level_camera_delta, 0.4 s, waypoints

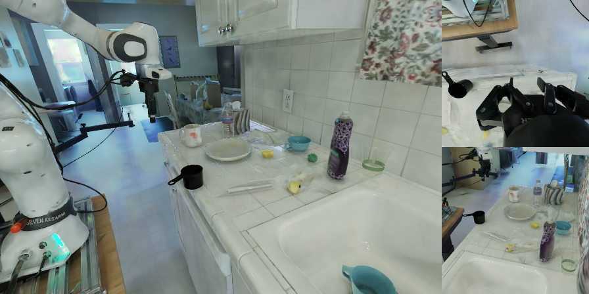R -303 225 880, -12 99 5, -38 -10 92, 67. Camera 630, -2 39 92, 100 6 0

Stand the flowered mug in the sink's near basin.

R627510609494505488471
